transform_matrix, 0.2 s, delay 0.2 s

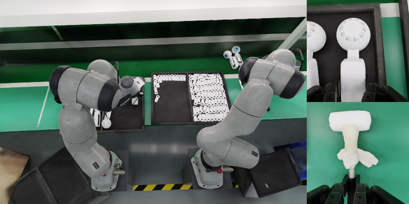R 429 -750 20, -3 0 -100, 9 -100 -1, 17. L 443 138 41, 31 -2 -95, -2 -100 1, 42. Camera -168 2 1109, 47 1 -89, -2 -100 -2
right matrix: 0.995 0.093 -0.029 0.429 0.093 -0.996 0.004 -0.750 -0.029 -0.007 -1.000 0.020; gripper: 0.017
left matrix: 0.951 -0.021 0.308 0.443 -0.016 -1.000 -0.019 0.138 0.308 0.013 -0.951 0.041; gripper: 0.042

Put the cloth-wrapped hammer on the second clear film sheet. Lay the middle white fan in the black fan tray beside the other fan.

right matrix: 0.996 0.093 -0.003 0.443 0.093 -0.996 0.004 -0.751 -0.002 -0.004 -1.000 0.026; gripper: 0.000
left matrix: 0.951 -0.017 0.310 0.447 -0.015 -1.000 -0.009 0.138 0.310 0.004 -0.951 0.040; gripper: 0.002
